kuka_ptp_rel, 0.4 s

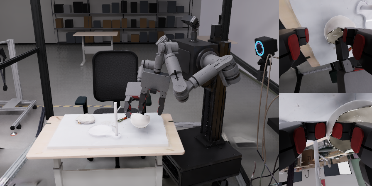R joints 136 -81 -130 -109 -138 -92 20, 453 -10 89, 39 54 -75, -68 71 17, 2. L joints -149 -94 147 -109 -62 116 -151, 357 102 193, 4 -24 -97, 82 -54 17, 106. Camera 989 1614 912, -32 -88 -34, -94 34 0

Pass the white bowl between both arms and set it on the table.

R: PTP_REL {A1 -0.75, A2 -0.47, A3 0.69, A4 0.03, A5 -0.80, A6 -0.33, A7 -0.72}
R: GRIP(0.0)
L: PTP_REL {A1 2.19, A2 -3.98, A3 -0.21, A4 0.51, A5 3.94, A6 1.83, A7 -2.71}
